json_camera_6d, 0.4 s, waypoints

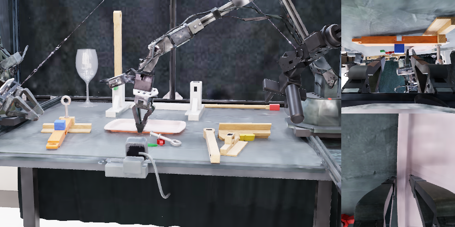R -84 39 1384, -20 96 20, 12 -18 98, 16. L -346 0 1305, 86 48 16, -1 -30 95, 48. Camera 321, 1 -98 -19
{"right": {"position": [-0.084, 0.039, 1.384], "rotation": [-0.973, -0.220, 0.075, 0.116, -0.180, 0.977], "gripper": 0.016}, "left": {"position": [-0.346, 0.000, 1.305], "rotation": [-0.511, 0.822, 0.251, -0.013, -0.300, 0.954], "gripper": 0.048}}

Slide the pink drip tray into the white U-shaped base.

{"right": {"position": [-0.088, 0.030, 1.438], "rotation": [-0.965, -0.229, 0.130, 0.174, -0.182, 0.968], "gripper": 0.000}, "left": {"position": [-0.346, 0.000, 1.305], "rotation": [-0.511, 0.822, 0.252, -0.012, -0.300, 0.954], "gripper": 0.048}}
